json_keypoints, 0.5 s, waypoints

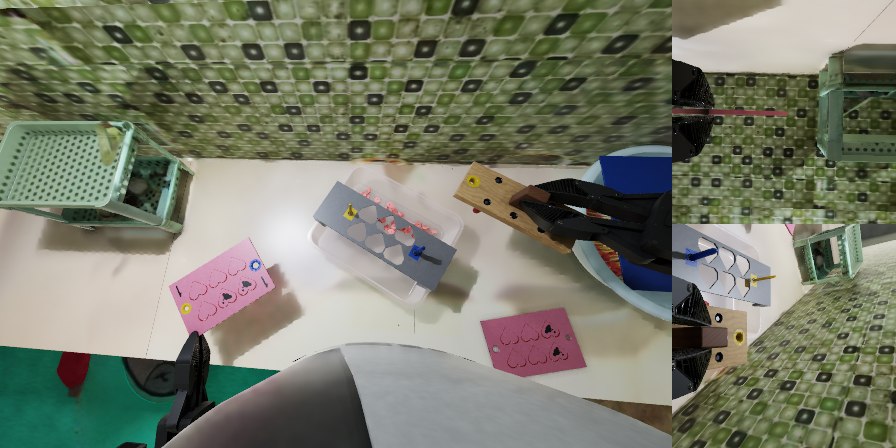R 292 -214 238, 45 79 -43, 87 -49 0, 18. L 45 331 117, 100 9 1, -1 0 100, 5. Camera 144 44 607, 26 8 -96, 6 -100 -6
{"right": {"points": [238.8, -308.4, 289.1, 275.7, -204.6, 237.9, 308.8, -223.3, 237.9]}, "left": {"points": [-74.1, 319.4, 115.9, 45.3, 330.7, 129.2, 45.4, 330.7, 104.1]}}

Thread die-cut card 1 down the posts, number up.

{"right": {"points": [238.9, -308.3, 288.9, 283.6, -208.8, 237.8, 301.0, -218.7, 237.8]}, "left": {"points": [-32.6, 306.4, 144.2, 87.2, 300.4, 154.5, 87.2, 300.4, 134.5]}}
